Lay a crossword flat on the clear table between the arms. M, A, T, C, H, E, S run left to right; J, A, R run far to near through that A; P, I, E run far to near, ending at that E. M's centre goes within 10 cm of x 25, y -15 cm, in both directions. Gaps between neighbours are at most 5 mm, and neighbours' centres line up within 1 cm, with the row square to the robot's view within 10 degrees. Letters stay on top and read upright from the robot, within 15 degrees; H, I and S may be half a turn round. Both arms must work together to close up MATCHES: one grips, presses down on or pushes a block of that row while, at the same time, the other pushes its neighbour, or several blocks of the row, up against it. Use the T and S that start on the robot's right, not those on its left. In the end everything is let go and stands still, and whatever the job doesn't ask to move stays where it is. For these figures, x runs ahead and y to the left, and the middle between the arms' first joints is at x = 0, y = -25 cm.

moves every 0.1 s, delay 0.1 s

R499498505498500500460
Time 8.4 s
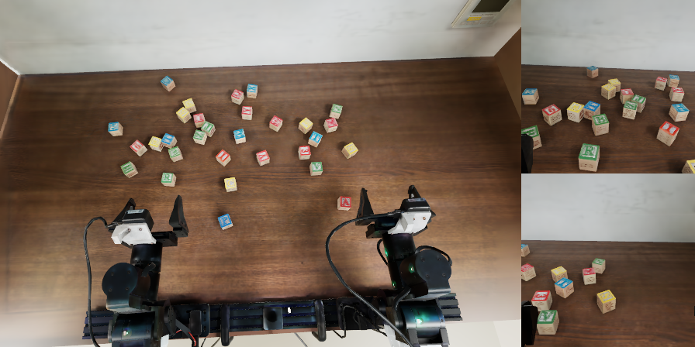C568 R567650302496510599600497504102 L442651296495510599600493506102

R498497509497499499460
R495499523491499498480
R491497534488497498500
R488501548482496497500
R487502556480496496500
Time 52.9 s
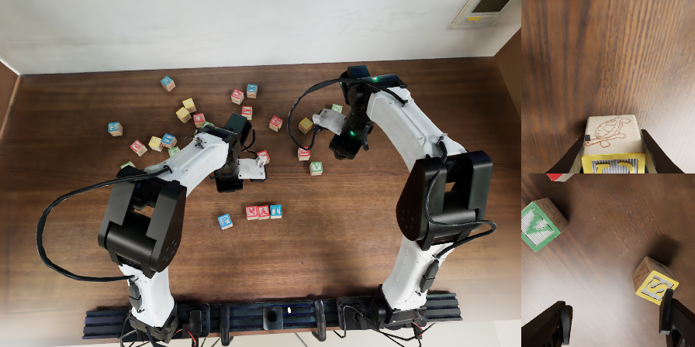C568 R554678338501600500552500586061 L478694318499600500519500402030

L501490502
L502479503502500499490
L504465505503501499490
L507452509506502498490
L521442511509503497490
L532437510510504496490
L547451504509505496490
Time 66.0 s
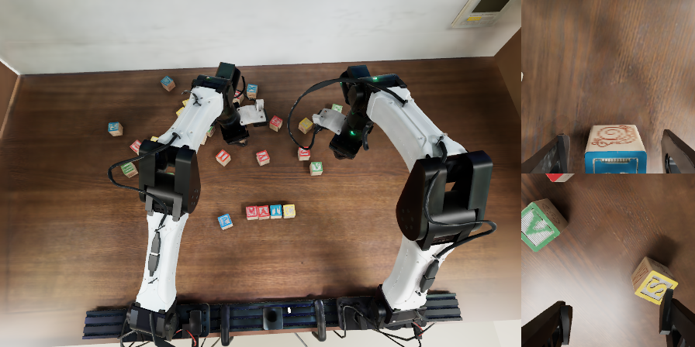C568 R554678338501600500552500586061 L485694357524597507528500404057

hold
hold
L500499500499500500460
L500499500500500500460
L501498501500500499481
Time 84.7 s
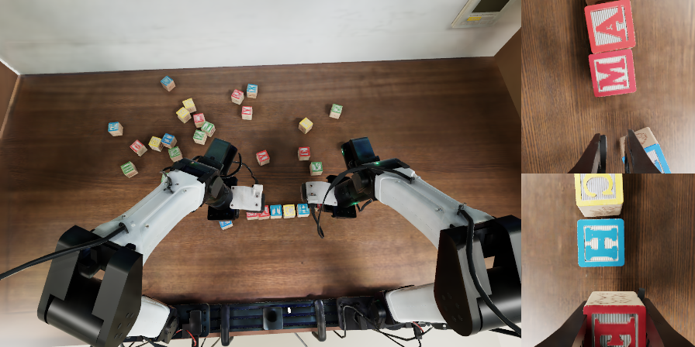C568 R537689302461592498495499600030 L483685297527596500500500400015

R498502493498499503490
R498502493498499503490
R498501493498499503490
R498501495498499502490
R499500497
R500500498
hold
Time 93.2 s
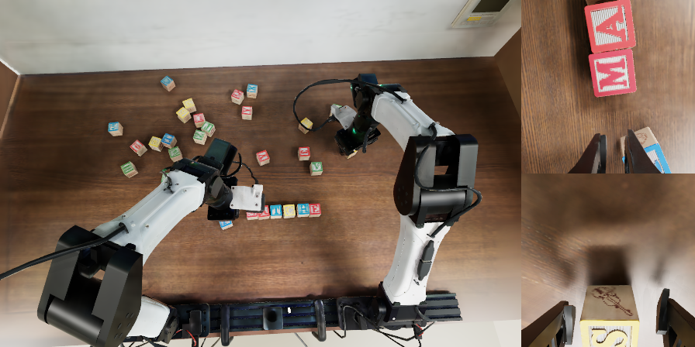C568 R563695346500600500586500550057 L483685297527596500500500400015

R501502497
hold
hold
hold
hold
R500499500500500500460
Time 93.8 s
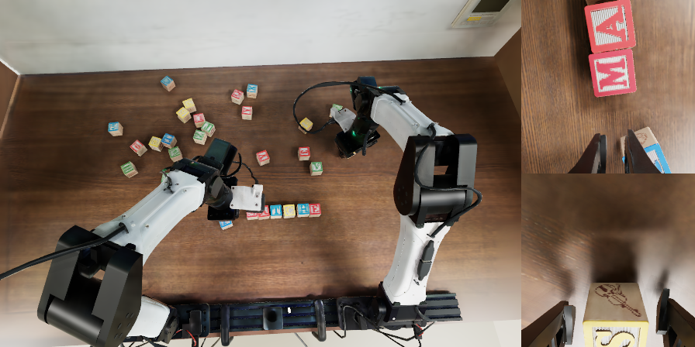C568 R563696345500600498586500550057 L483685297527596500500500400015

R500499500500500500460
R500499500500500500481
R500499500500500500488
R500499500500500500488
R500499500500500500488
R500488502501500500490
R500477503502500500490
R499462505504494500490
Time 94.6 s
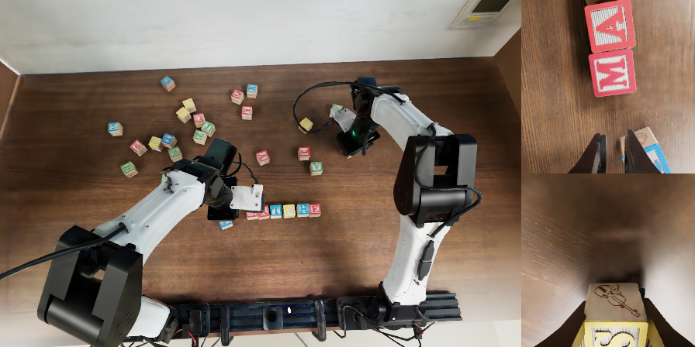C568 R564696344500600497586501550030 L483685297527596500500500400015

R498449509507489500490
R493441501509479501490
R488439489510472501490
R480454468508465501490
R474474448504460500490
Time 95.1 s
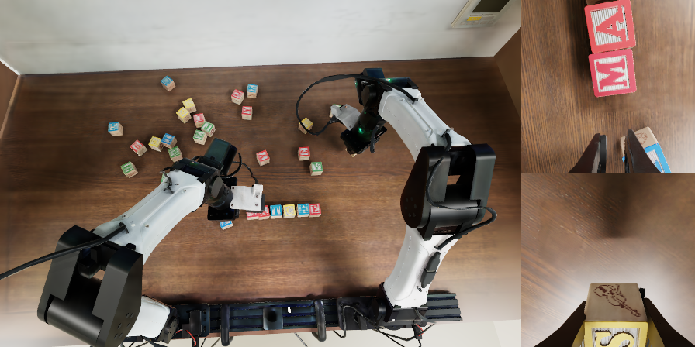C568 R562683339500600499576500565030 L483685297527596500500500400015

R471489438502456500490
R471493437503454500490
R473493442504456500490
R474494447504458500490
R479504459504464500490
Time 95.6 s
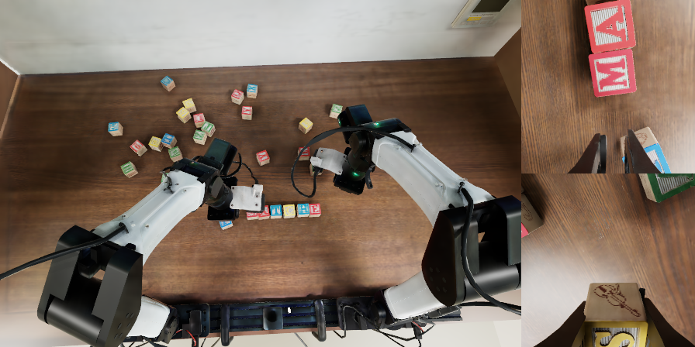C568 R551680312500600499532501595030 L483685297527596500500500400015

R483514468503468500490
R491520480501475500490
R496522487499481499490
R499515494499488499490
R499512495498492499490
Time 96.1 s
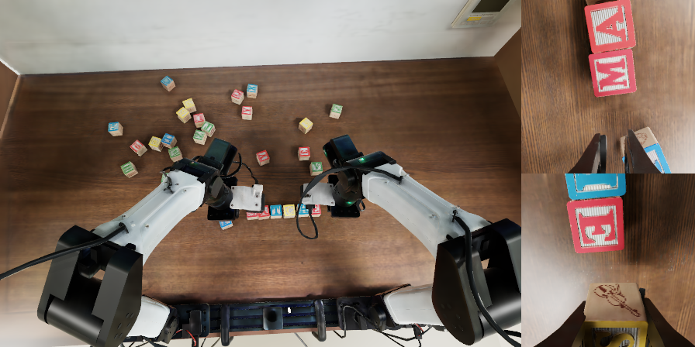C568 R546687302500600501499499600030 L483685297527596500500500400015

R500509496498495499490
R499506497499497499490
R499503498
R499503499
R499502499
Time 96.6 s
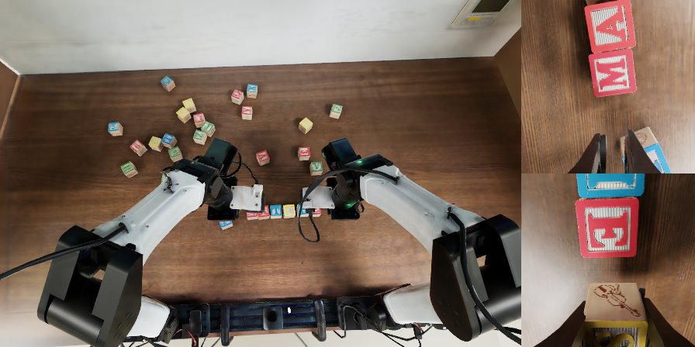C568 R546689301500600500495500600030 L483685297527596500500500400015

R499502499
R499502499
R499502499
hold
hold
hold
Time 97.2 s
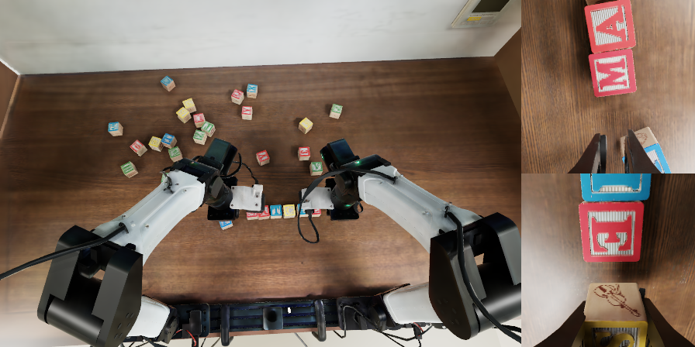C568 R546690301501600499494501600030 L483685297527596500500500400015

hold
R499503500 L501505500
R497506501 L503509499
R496510500 L503516498
R496512499 L502522495
R497511498 L502524494497500501500
R498509498 L503523493497499501500
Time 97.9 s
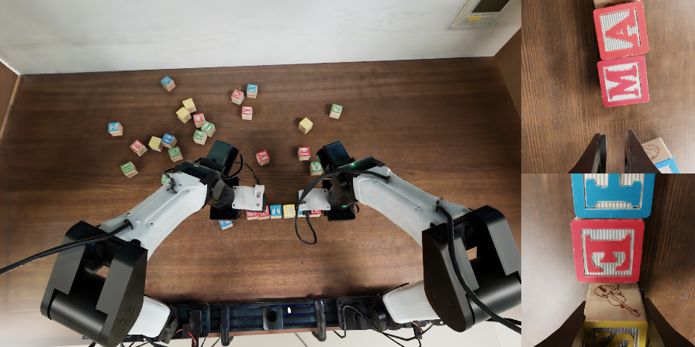C568 R545694301501600500492500600030 L484688299528596503500503400015

R498507498 L503519493497499501500
R499505498 L503517492496499501500
R499503499 L501512493496499501500
L501509494497499501500
L501506495
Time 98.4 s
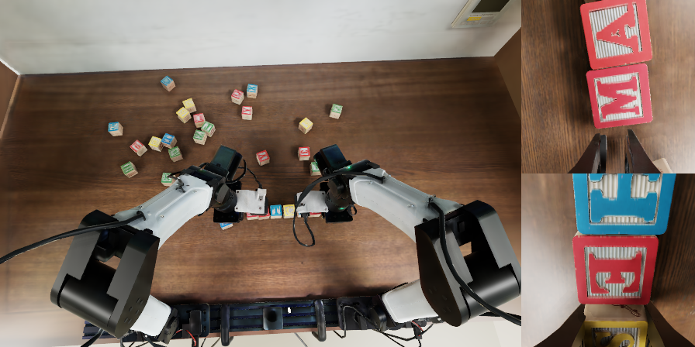C568 R544696300501600499492501600030 L485693298528596502500502400015

L500506495
L500506495
L500506496
L500505496
L500503498
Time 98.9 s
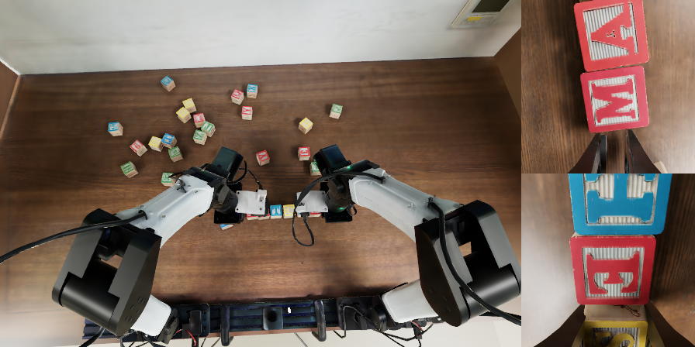C568 R544696301501600499493501600030 L485694297527596501501501400015

hold
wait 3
L504499503
L508497505501501500500
L511496507
L513493511503500499500
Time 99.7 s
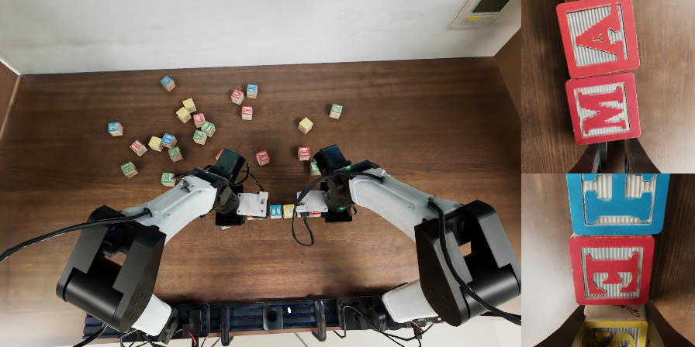C568 R544696301501600499494501600030 L486695296527596499500499400015

L514491513504499498500
L514491513504499498500
L514491513504499499500
L515491513503499499500
L515491514503499499500
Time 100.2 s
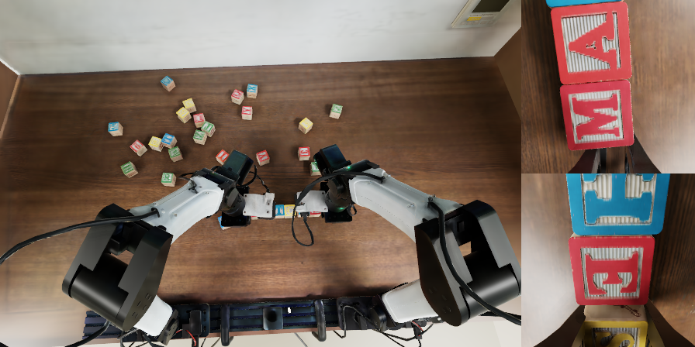C568 R544696301501600499494501600030 L490695296526596499500499400015

L514492513503499498500
L514492512503499498500
L514492511503499498500
L512493510503500499500
L507494509
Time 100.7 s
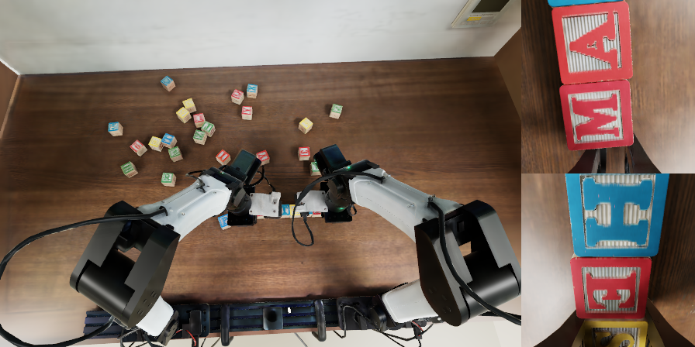C568 R544696301501600499494501600030 L493695296526597499500498400015

L506495508502500499500
L505495507
L502493508502499498500
L499490510503499497500
L497489510504499497500
L495488510504499497500
L496490508503500498500
L498492505502501498500
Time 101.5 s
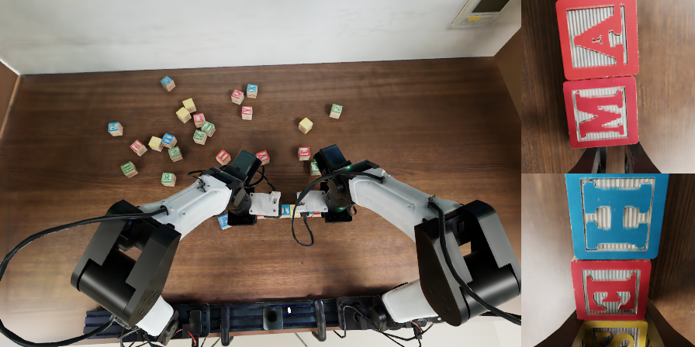C568 R544696301501600499494501600030 L492696296526597499501499400015

L500493503
L501495502
L501495502
L500495502
L500494502
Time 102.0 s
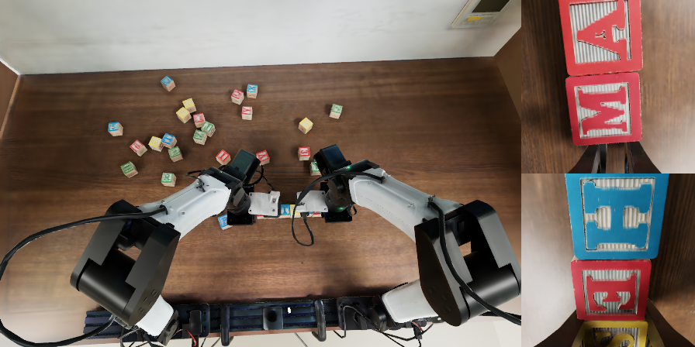C568 R544696301501600499494501600030 L492696297526597499501499400015

L501494502
L501494502
L501494502
L501494502
L501494502
L501494502
L500496502
L499498502
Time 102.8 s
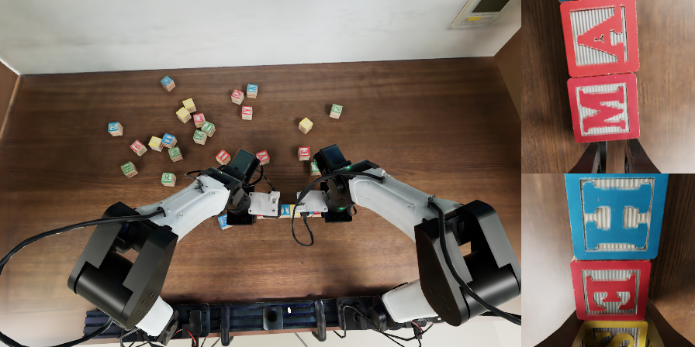C568 R544696301501600500494501600030 L493695297527596500500500400015

hold
hold
hold
hold
R500500499499499500528 L496497501
R500500499499499500528 L492494502
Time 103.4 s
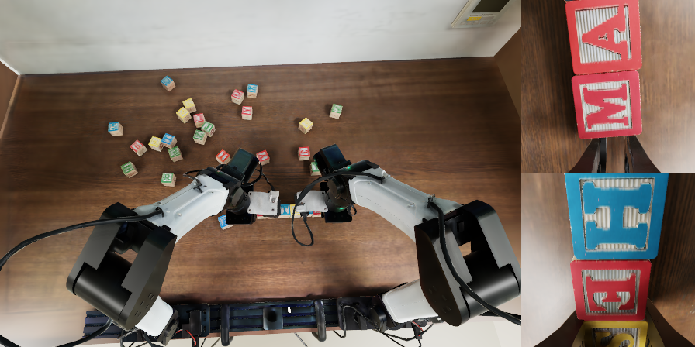C568 R544696300501600499494501600034 L492694297527596500500500400015

R500499500500499501518 L489490501501499500500
R499495502 L488488499
R504491503502500501500 L494485499
R508487504503501501500 L499484499500501500500
R505479507504501502500 L503478501
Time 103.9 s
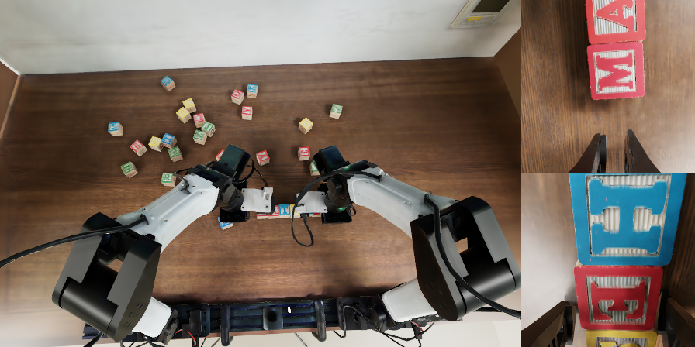C568 R544697300502600498493502600056 L489690298528596502502502400015

R502472507505500502500 L506470506503502499500
R498466509505499502500 L504462516504496499500
R495460513506499503500 L501459522504490499500
R498457514507500503500 L490468539502481501500
R502457512507501503500 L480478554501473503500
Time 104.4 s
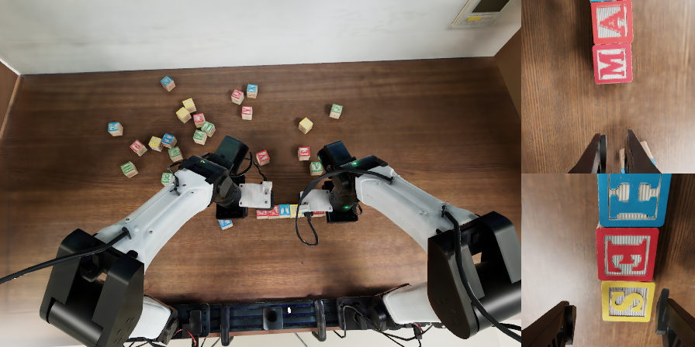C568 R546689299502600497494503600056 L488679299527596502505501400015

R520461504506501502500 L472492565499469504500
R536465497505501502500 L468506565495467506500
R552475489505500502500 L465510565494466507531
R558487482503497501500 L465508568495465507531
R554496477501495500505 L465505570497463507515
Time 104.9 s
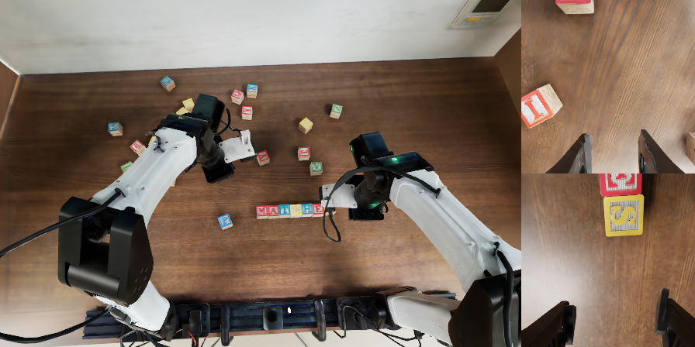C568 R556678298501600501498499600056 L478675321523597509539500408031

R546498478500493500505 L464505571497463507500
R535496483501493500500 L466507565497465507500
R527494486502494500500 L468509560497467506500
R516495490502495500500 L470512552498470506500
R509496492501496500500 L472515547499472505500
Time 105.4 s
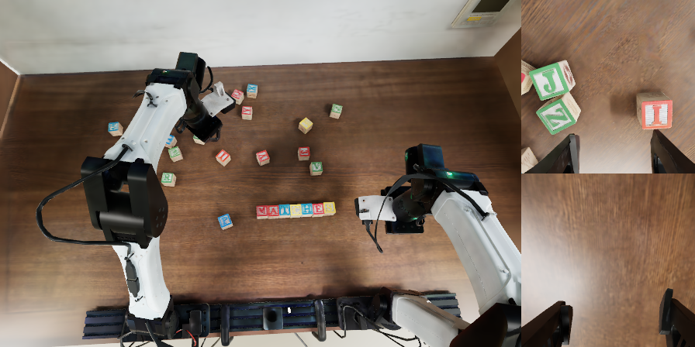C568 R576677291501600502498498600060 L464674350512598514576500435045

R503499495499496500500 L478520535499477505500
R501502495499497500500 L484524525499482504500
R500503496498498501500 L492524513497488504500
R499504496497498501500 L497523505496492504500
R499504497497499501500 L501520501497495504500
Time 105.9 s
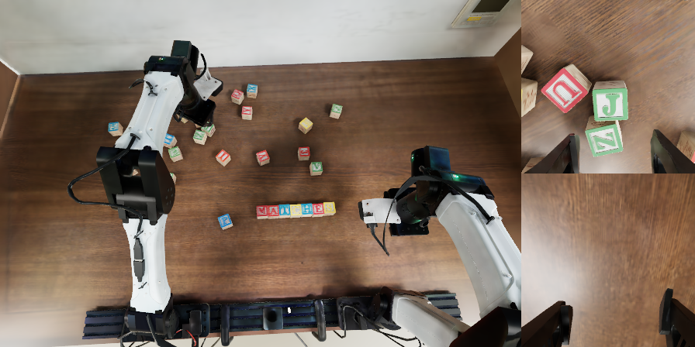C568 R577677291501600502494498600060 L458679361507598516589501454045

R499504498 L504518499497497504500
R500502498 L504517499497498503500
R500501498 L502517498497499503500
R500501498 L502517498497499503500
R500501498 L502517498497499503500
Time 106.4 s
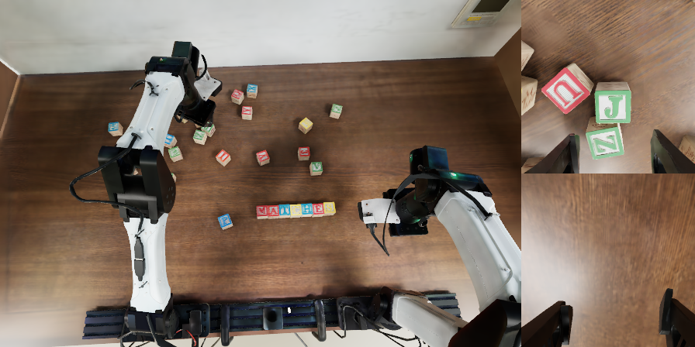C568 R577677290501600500494500600060 L458679361506598516590501456045

R500501498 L502517498496499503500
R500501498 L502517498496499503500
R500501498 L502516498497499503500
L501510499498500502500
L500502500
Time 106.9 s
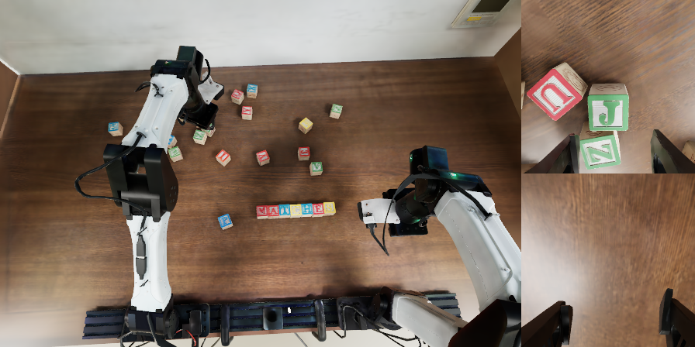C568 R577678290500600500494500600060 L459683361505599513590501457045

hold
hold
hold
hold
L500498501
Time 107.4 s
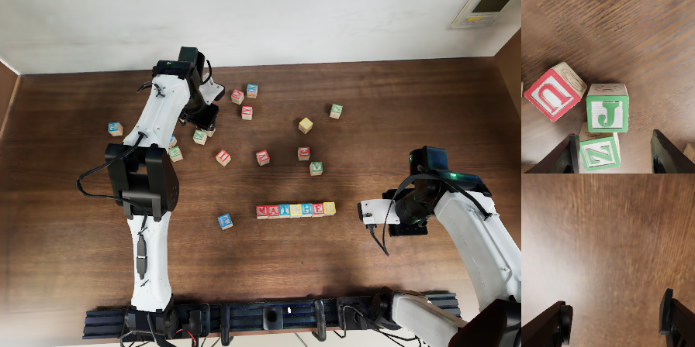C568 R577678290500600500494500600060 L459684361504599513590502457045

L500498501
L500500503
L500502504501500501500
L499506504
L499509502500500501500
L500511502499500500500
L500514500498501500500
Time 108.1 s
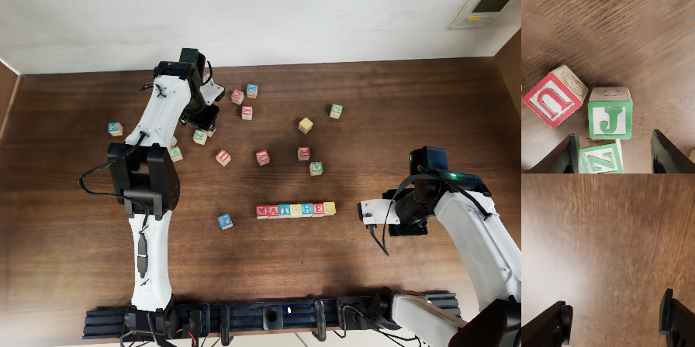C568 R577678290500600500494500600060 L459686361503599512590502457045

L500515501
L500512502499501500500
L500510502
L500509501499500500500
L500505502
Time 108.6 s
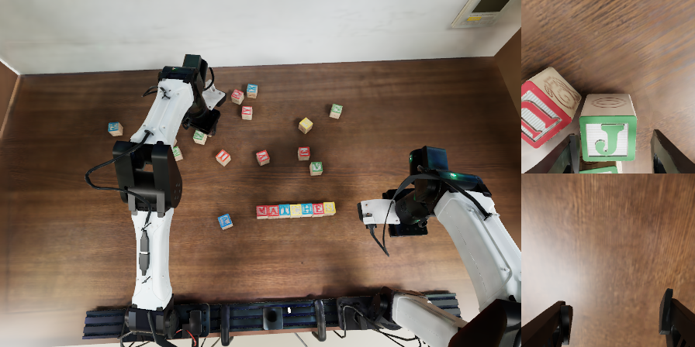C568 R577678290500600500494501600060 L458692360503600509590501457045

L500501503
L500498503
L500497503
L500497503
L500497503
L500497503
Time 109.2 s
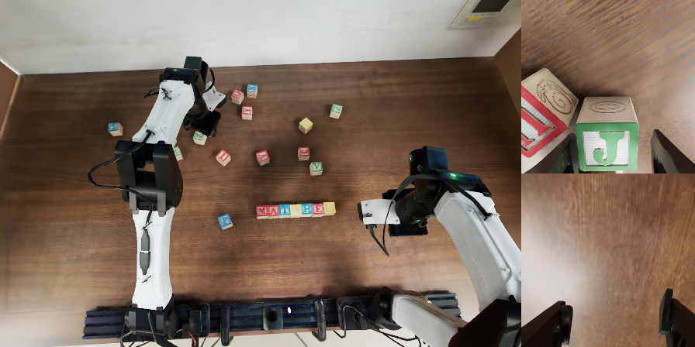C568 R577678290500600499494501600060 L458693360503600508590501457045

L500498502
hold
hold
hold
L500500500501500500472
L500500500500501500472
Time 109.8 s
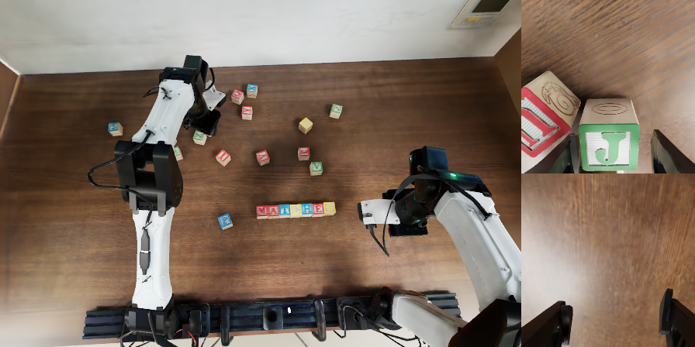C568 R577678290500600499494501600060 L459692361503600509590501457038

L500500498499501500487
L500500497499500501488
L500500497499500501488
L500500497499500500488
L504497498
L507494499
L511490500
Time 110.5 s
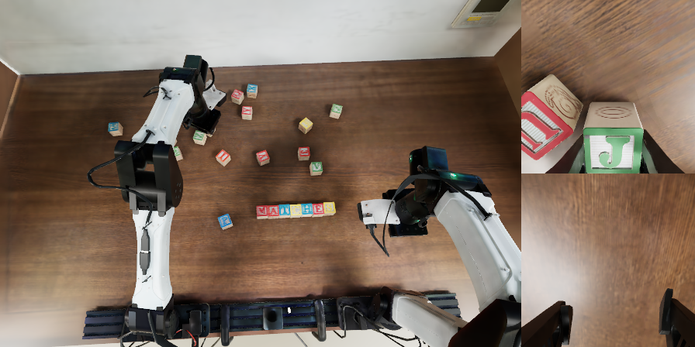C568 R577678290500600499494501600060 L459692361503600509590501457030

L514487503503500500490
L514484502
L511480501
L507471503503498500490
L505462507505496500490
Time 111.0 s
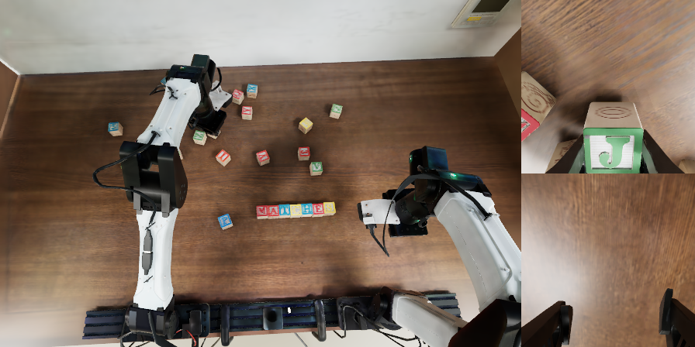C568 R577678290500600499494501600060 L463690359503600507589500455030

L513458497506493499490
L522458484506489499490
L532465465505486498490
L538467458506484498490
L540476448504481498490
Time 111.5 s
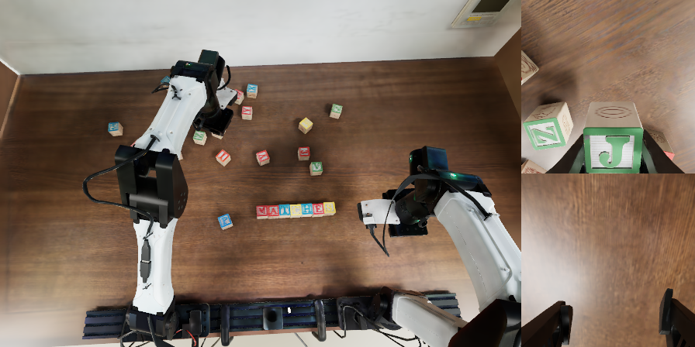C568 R577678290500600499494501600061 L470680352502600509593501463030

L540485444502479498490
L540491441501477498490
L540492441501476498490
L537490447502477498490
L533490452503477498490
